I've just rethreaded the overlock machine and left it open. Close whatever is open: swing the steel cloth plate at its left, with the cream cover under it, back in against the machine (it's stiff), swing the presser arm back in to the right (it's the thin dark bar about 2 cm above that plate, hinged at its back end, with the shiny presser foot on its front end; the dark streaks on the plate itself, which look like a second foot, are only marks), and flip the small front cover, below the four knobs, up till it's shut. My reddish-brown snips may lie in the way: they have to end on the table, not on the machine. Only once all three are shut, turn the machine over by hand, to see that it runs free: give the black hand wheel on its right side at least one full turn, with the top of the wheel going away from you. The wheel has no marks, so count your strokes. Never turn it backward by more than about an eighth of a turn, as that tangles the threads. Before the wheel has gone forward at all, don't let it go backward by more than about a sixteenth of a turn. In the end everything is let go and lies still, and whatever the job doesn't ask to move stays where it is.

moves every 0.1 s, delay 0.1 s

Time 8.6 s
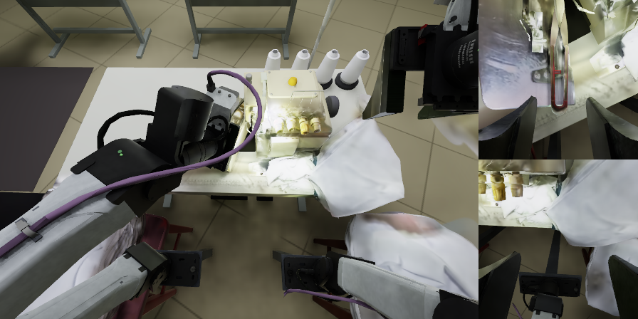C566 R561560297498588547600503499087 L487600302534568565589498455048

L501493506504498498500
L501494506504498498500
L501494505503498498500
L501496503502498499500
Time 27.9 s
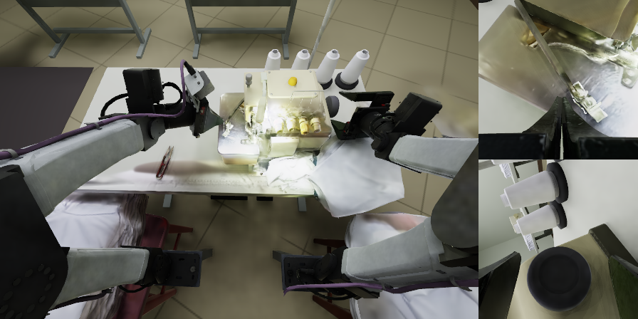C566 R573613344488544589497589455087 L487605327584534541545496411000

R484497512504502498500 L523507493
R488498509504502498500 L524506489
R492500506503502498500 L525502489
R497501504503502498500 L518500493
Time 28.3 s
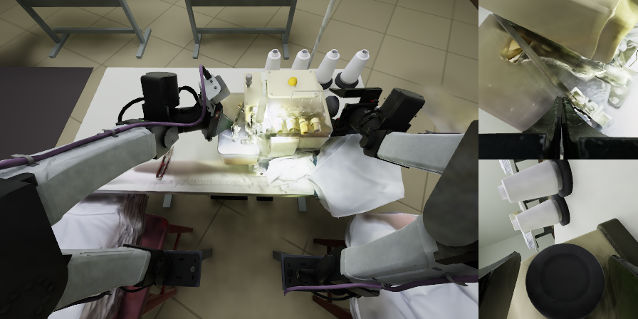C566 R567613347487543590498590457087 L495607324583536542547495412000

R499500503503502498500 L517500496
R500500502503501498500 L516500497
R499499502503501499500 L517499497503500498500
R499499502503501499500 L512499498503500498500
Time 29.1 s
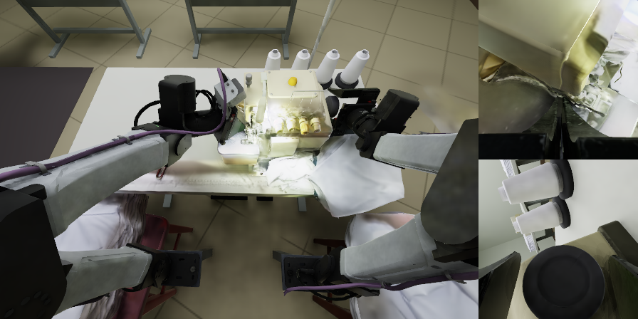C566 R567613347490541591498591458087 L501607322583537543548494412000

L513500499504501498500
L512500500503501498500
L511499499504502498500
L511499499504503498500
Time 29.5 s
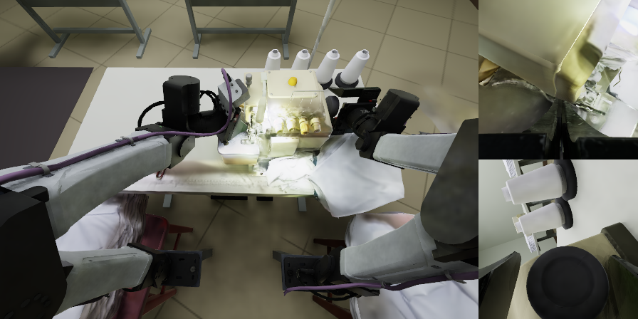C566 R567613347490540591498591459087 L502608322581537544550495413000

L511498498504503497500
L510498498504504497500
L510498498504504497500
L511498498504504497500
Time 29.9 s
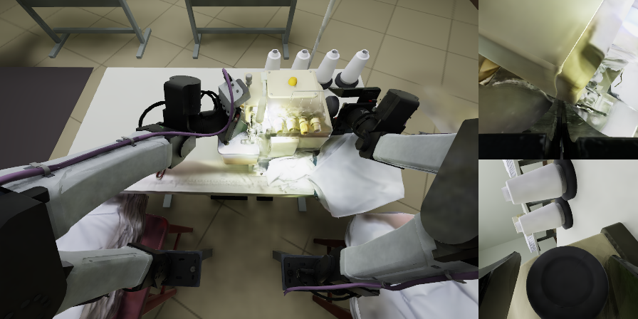C566 R567613347490540591498591459087 L503608322581538545550495414000

L510498498504504497500
L510498498503504497500
L509497498503504497500
L509497498502504497500
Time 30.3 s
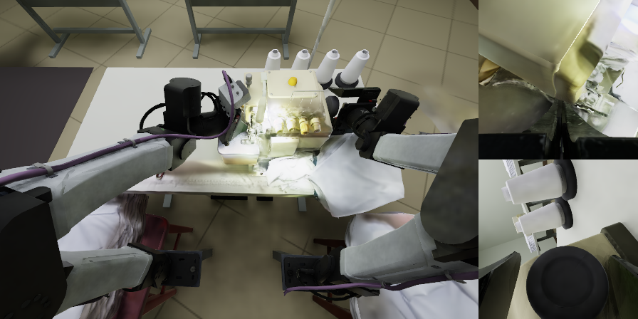C566 R567613347490540591498591459087 L503608322581537546550496414000

L509496498502504498500
L508496498501504498500
L508496498501504498500
L508496498501504498500
L508496498501504498500
L508496498501504498500
R499501499497499500460 L505495497501504498500
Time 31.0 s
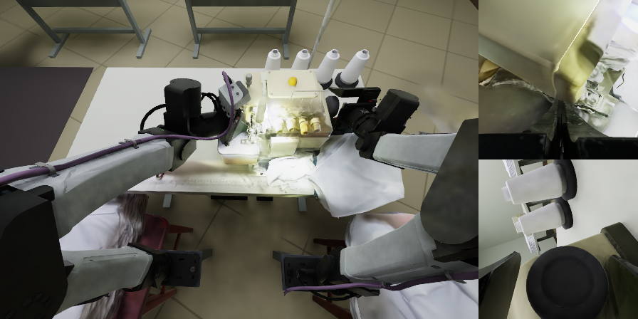C566 R567613347490540591498591459087 L503608323581536546550497414000

R499502499495499500460 L502495496501504498500
R500503498491500500460 L492494493501504498500
R500501499487500500460 L482492491501504498500
R500502498481500501460 L469487489500503499500
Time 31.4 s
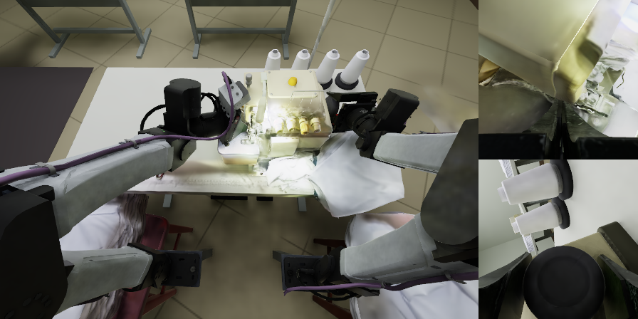C566 R567613347489544589498589455065 L503608322583535544548496413000

R500503497478500500460 L456482490
R500503497481501500490 L455486493500498502500
R500502497481502499490 L452490494496495505500
R501502497480502499490 L452493494493494506500
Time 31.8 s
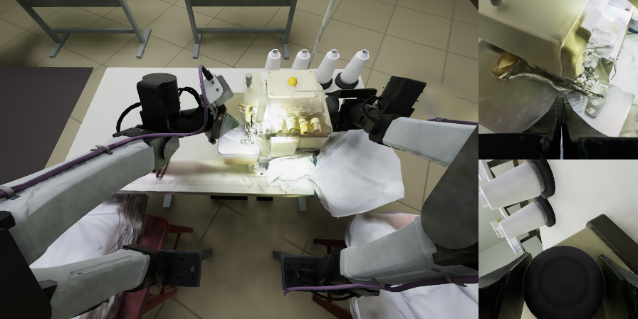C566 R567614347487558580499581441065 L496601320585529543545499411000

R501502496480502499490 L450489496492493507500
R500502496480502499490 L449480499494492507500
R500501496481501500490 L450478498494493507500
R500501496482501500490 L452481495493493507500
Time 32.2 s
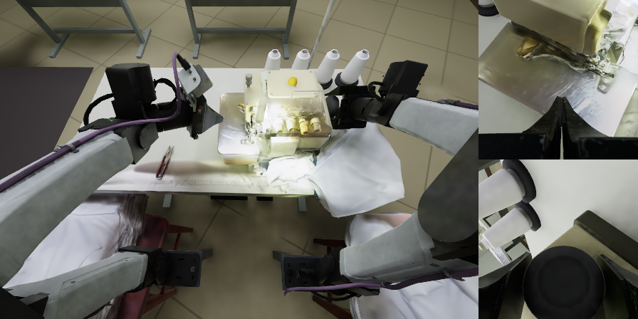C566 R567615346488574566499567425065 L483594322582532547550499413000

R500500497486501500490 L461490492492494506500
R500500497486501500490 L466493489491494505500
R500499497486501500490 L469494488492495505500
R500499497486501500490 L468491490493494505500
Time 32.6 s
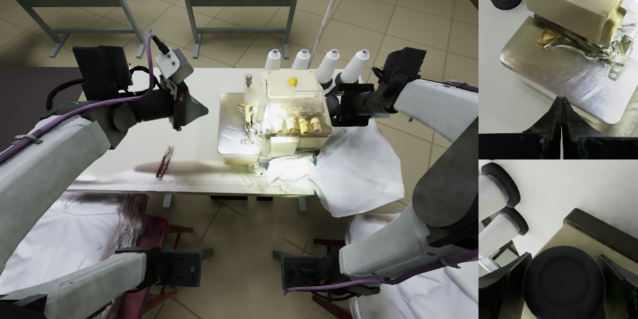C566 R567616346488582557499557418065 L477590323581535548552499414000

R500499497488501500490 L470492491494494504500
R500499498490501500490 L473495490493495504500
R500499497488501500490 L476497490493495503500
R500499497486501500490 L477496490494495503500
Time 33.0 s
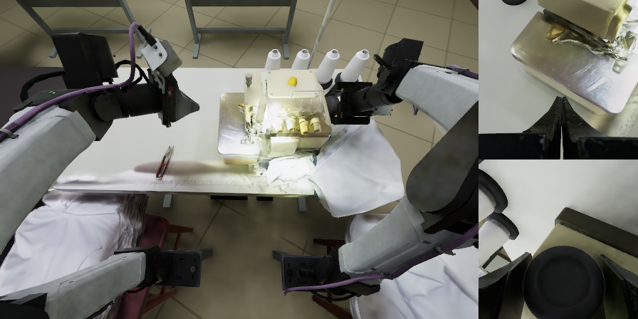C566 R567616345488588547499547412065 L472586323579536549553499415000

R500499496483501500490 L477498491493495503500
R500499497487501500490 L478500491493495503500
R500498496485501500490 L481500491494495503500
R500499496481501500490 L483504491493495503500
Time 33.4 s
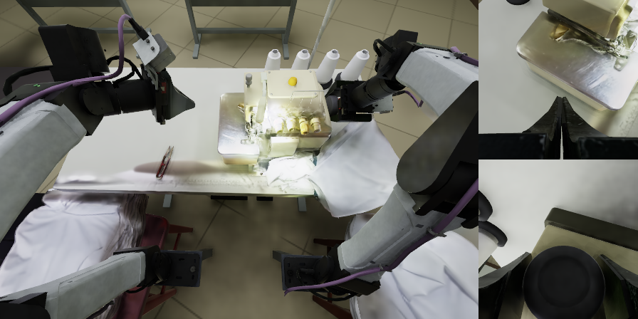C566 R567617345488594532499532405065 L470584323579537550553500416000

R500499495478501500490 L484505491493495502500
R500498495479501500490 L483504491494495502500
R501498496484501499490 L483504492494495503500
R501498497488501499490 L487504491494496502500
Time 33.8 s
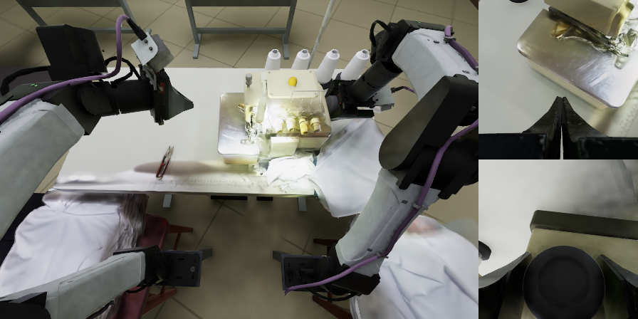C566 R567617343488599509499509400065 L468584323577538551555499417000

R501497499493501499490 L493503491494497502500
R500497500496501500490 L496505491494498501500
R500497500 L497504493496498501500
R500497501 L497503496497498501500
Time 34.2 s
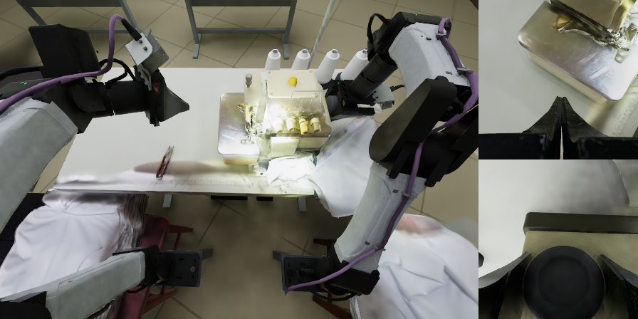C566 R567617343489599503499503400065 L467585322577540550556497417000

R500497502 L498502498
R500497502 L499502499
R500497502
R500497502
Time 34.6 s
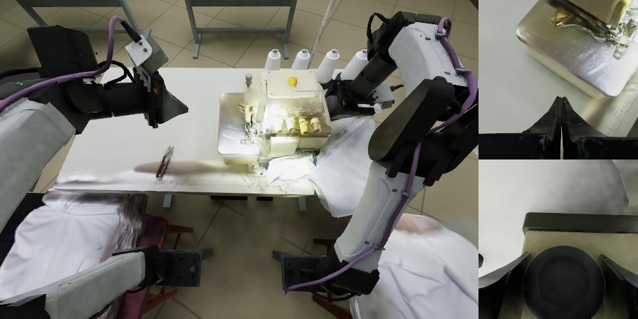C566 R567617343489599502499502400065 L466585321576542550557496418000

R500497502
R500497502
R500497502
R500497502
R500498502
R511497503504500500523 L500500501501500500540
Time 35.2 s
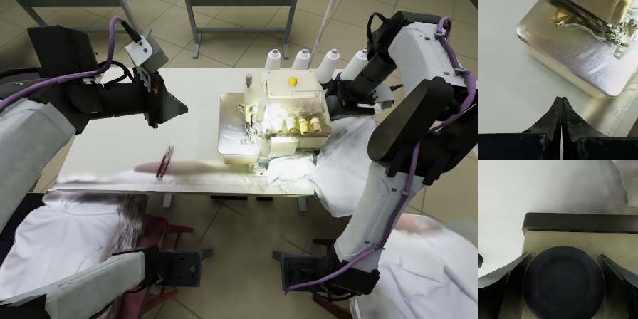C566 R567617343489599502499502400065 L466585321576542551557496418000

R522497503506500500523 L500500501501500500540
R528497503510500500521 L500500501500500500540
R529497499513499500500 L500500501500500500540
R522495496517498500500 L500500501500500500540
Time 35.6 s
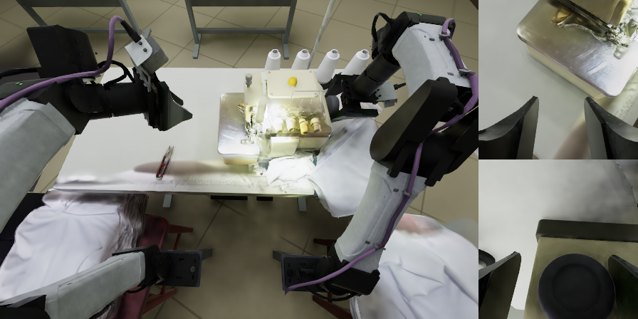C566 R572618346490599508496508400087 L466585321576542551557496418054

R512487498523496500500 L500500501500500500524
R506479504529494500500 L500500501500500500507
R505477509532494499500
R507479510533494499500
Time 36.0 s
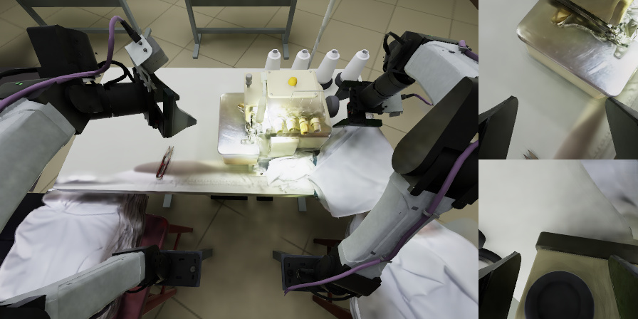C566 R575619344490596527494527404087 L466585321576542551557496418086

R509482510533495498500
R508483509534494498500
R507480509535494497500
R504477510536494497500
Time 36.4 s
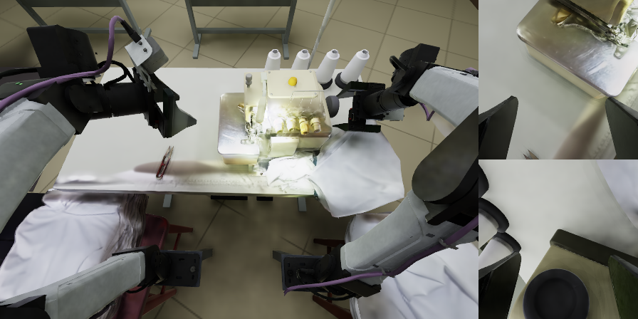C566 R577619344490586551493550414087 L466585321576542551557496418086

R501475510536494496500
R498473510537495496500
R497473509537496496500
R498472508536496495500
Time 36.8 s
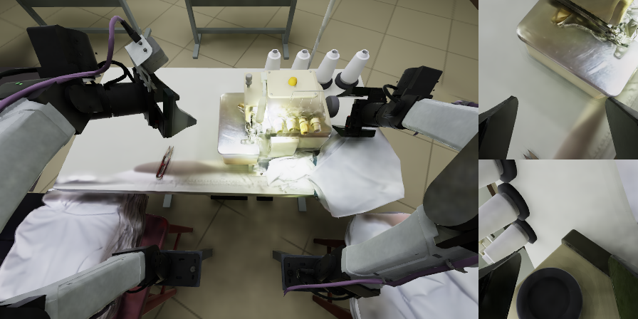C566 R576619344489569572494571430087 L466585321576542551557496418086

R499470507534497495500
R499468506530497495500
R498470503525497495500
R498475500518497495500
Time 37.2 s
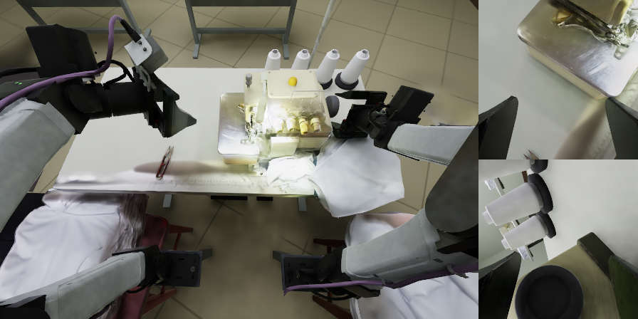C566 R575617347490551586494585448087 L466585321576542551557496418086

R499479498513497495500
R499483496509497496500
R498488493507497496500
R497490492506497496500
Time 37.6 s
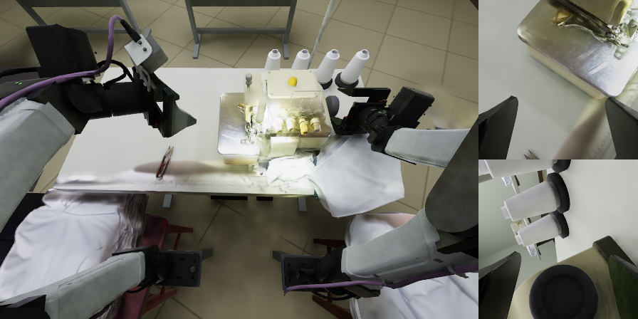C566 R575614348491545589494589454087 L466585321576542551557496418086

R497491491505497496500
R493493495504497497500
R491495501504498497500
R492498503503498497500
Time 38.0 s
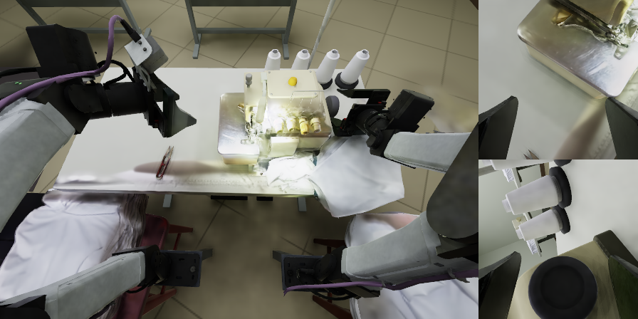C566 R574612347490542590496590458087 L466585321576542551557496418086

R491502501
R488504501
R487505500
R488505500
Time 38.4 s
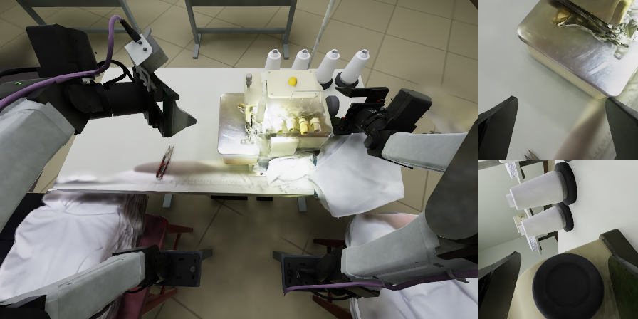C566 R571612347488540591497591459087 L466585321575542551557496418086

R491503501
R492502501500503498500
R495501502500503498500
R498501501500503498500
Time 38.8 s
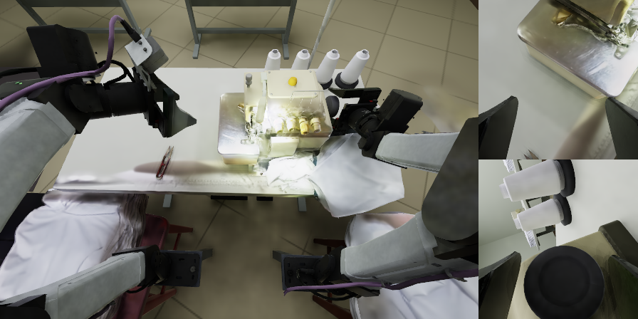C566 R567613347486541590498591459087 L466585321575542551557496418086

R502500501500503498500
R503500501500503499500
R502500501499503499500
R502501500499503499500
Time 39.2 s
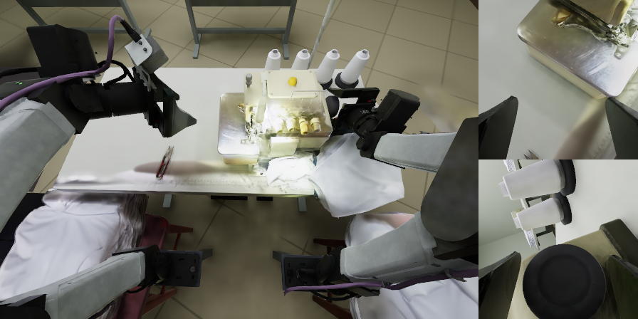C566 R567613347487540590498591459087 L466585321575542551557496418086

R501500500499503499500
R500501500
hold
R500502499
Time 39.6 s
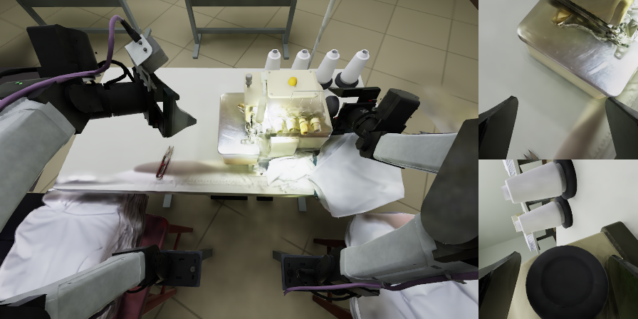C566 R567613347490541591498591459087 L466585321575542551557496418086

R500502499
R500502499
R500502499
R500502499498499500460
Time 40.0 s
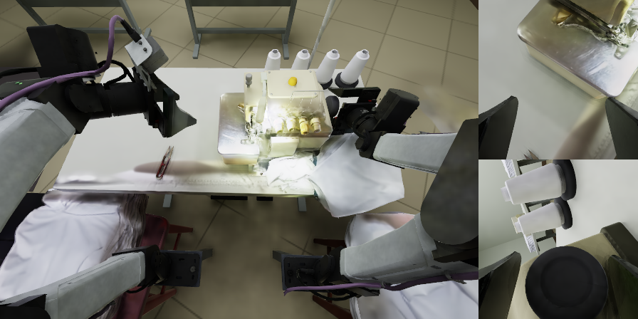C566 R567613347490541591498591459087 L466585321575542551557496418086

R499503499496499500460
R499504498491500500460
R501502499487500501460
R500504498481500501460
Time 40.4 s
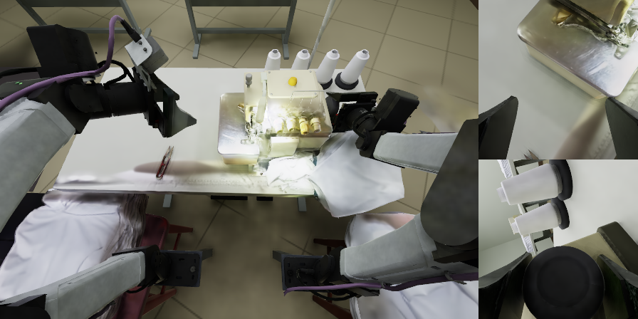C566 R567614347490545589499589454064 L466585321575542551557496418086

R500505497476500501460
R500506496473500501490
R500506495472500501490
R500506495472500501490
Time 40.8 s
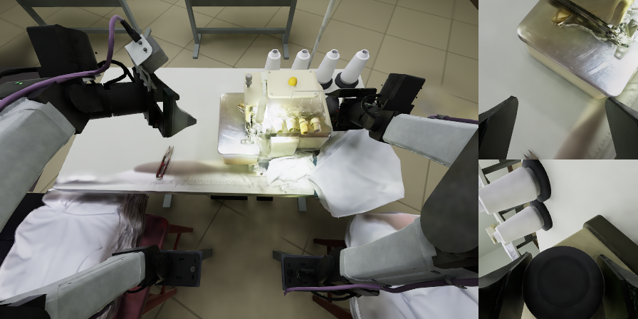C566 R567615347491563577499578437064 L466585321575542551557496418086

R500505494472500502490
R500505494471500502490
R500505493471500502490
R500504493472500502490
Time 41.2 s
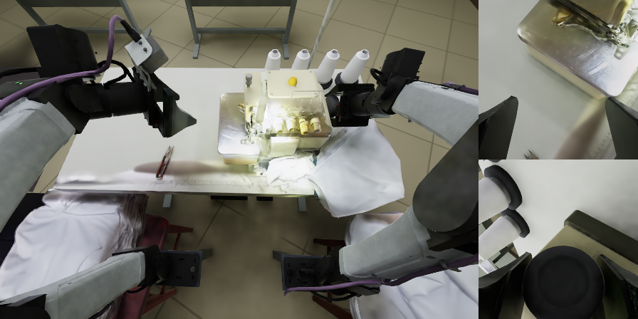C566 R567616346491582556499557418064 L466585321575542551557496418086

R500504492472500502490
R500503492473500502490
R500503492473500502490
R500502492475500502490
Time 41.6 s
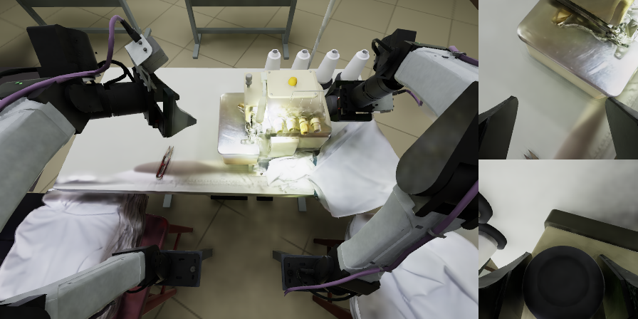C566 R567617345491595531499531405064 L466585321575542551557496418086

R500502492476501502490
R500501493481501502490
R500501494485501502490
R500501496491501502490
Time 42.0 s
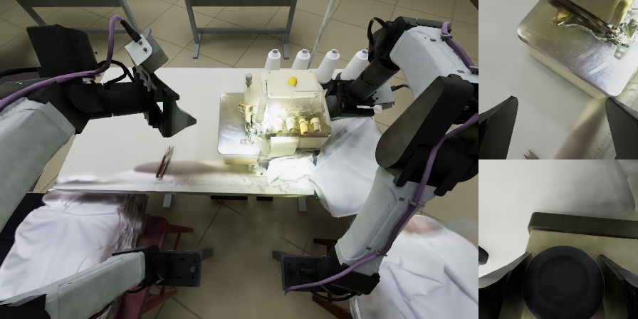C566 R567617343491599508499507400064 L466585321575542551557496418086

R500501497494501502490
R500500498497501502490
R500500499497501502490
R500501499497501502490
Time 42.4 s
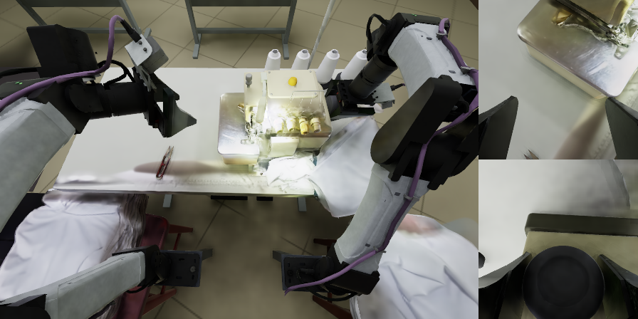C566 R567617343491599505499505400064 L466585321575542551557496418086

hold
hold
hold
hold
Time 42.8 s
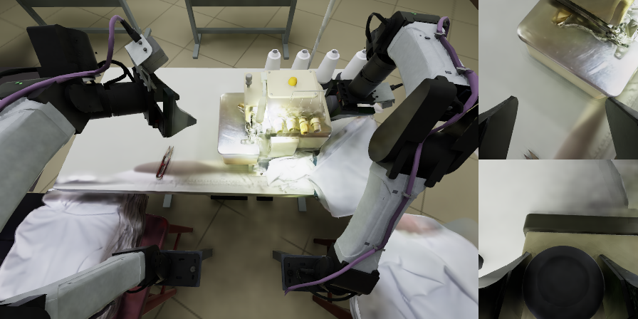C566 R567617343491600503499503400064 L466585321575542551557496418086

R509499502502500502524
R520498503504500502524
R525497504510500502521
R527504500512499500500
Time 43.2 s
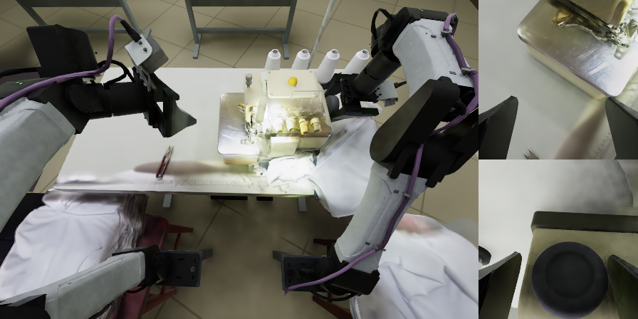C566 R571615345490599509496508400087 L466585321575542551557496418086

R518505499516497500500
R510494505523496498500
R507485512530496497500
R507482515533496496500
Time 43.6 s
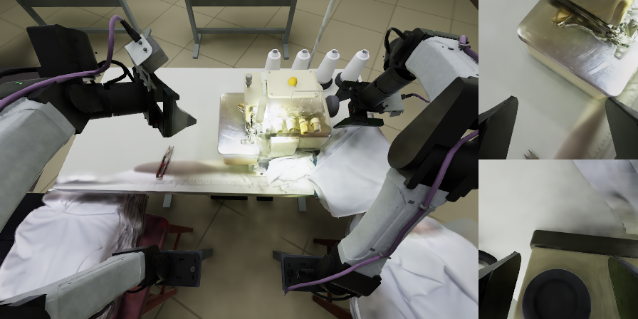C566 R575619342487597520495520402087 L466585321575542551557496418086

R509484516534497496500
R510487517534497496500
R510488516534497495500
R509485516535497495500
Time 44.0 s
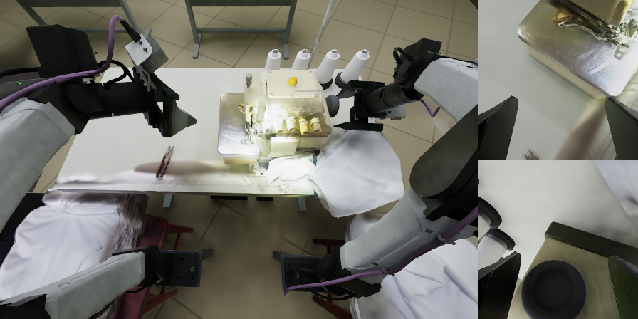C566 R576617342487590542494541409087 L466585321575542551557496418086

R506482515536497495500
R503479515537497494500
R500477515537498494500
R499475515538499494500
